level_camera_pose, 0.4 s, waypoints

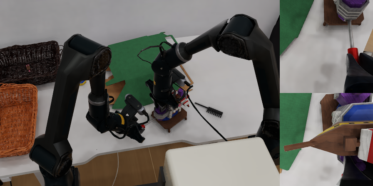R 76 872 660, 1 100 1, 64 0 -77, 17. L 0 916 597, 49 78 39, 63 -1 -78, 15. Camera 989, 0 77 64, 100 0 0
R519718415501600501564500423017 L500729399549578539563499422015

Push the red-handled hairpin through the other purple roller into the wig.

R519718415501600500564500424000 L501729401549578540564499423000
